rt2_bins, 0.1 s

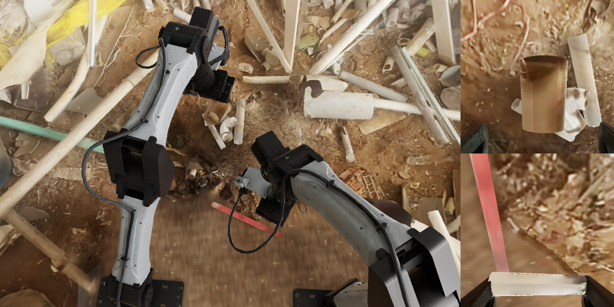R 214 -77 58, -9 4 -99, 90 -42 -10, 61. L 486 94 122, 16 -16 -97, -28 -95 11, 83. Camera 49 17 801, 38 3 -93, 6 -100 -1

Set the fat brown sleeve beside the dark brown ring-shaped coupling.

0 126 127 125 127 128 130 204 129 128 127 128 128 127 39
